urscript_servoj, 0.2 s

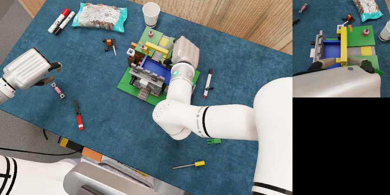R joints 88 -91 14 -96 9 76 -18, 459 21 191, 3 64 -77, 100 -5 0, 22, tips -4 74 124, -2 121 131, -9 86 77, -27 86 72, -46 90 69. L joints 13 -64 -21 -99 122 66 19, 259 332 179, 35 -13 -93, 85 -38 37, 18, tips -2 75 133, 0 118 140, 10 86 85, 28 87 81, 46 93 78. Camera 132 -46 767, 28 11 -95, 39 -92 0
servoj([1.5435, -1.5878, 0.2395, -1.6683, 0.1594, 1.3208, -0.3119]) # right
rq_move(197) # right
set_thumb([-0.004, 0.074, 0.124]) # right
set_index([-0.002, 0.121, 0.131]) # right
set_middle([-0.009, 0.086, 0.077]) # right
set_ring([-0.027, 0.086, 0.072]) # right
set_little([-0.046, 0.090, 0.069]) # right
servoj([0.2289, -1.1237, -0.3607, -1.7264, 2.1313, 1.1492, 0.3385]) # left
rq_move(208) # left
set_thumb([-0.002, 0.075, 0.133]) # left
set_index([0.000, 0.118, 0.140]) # left
set_middle([0.010, 0.086, 0.085]) # left
set_ring([0.028, 0.087, 0.081]) # left
set_little([0.046, 0.093, 0.078]) # left

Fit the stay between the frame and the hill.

rq_move(255) # right
servoj([0.2887, -1.2241, -0.3723, -1.7384, 2.0148, 1.0426, 0.5217]) # left
rq_move(180) # left
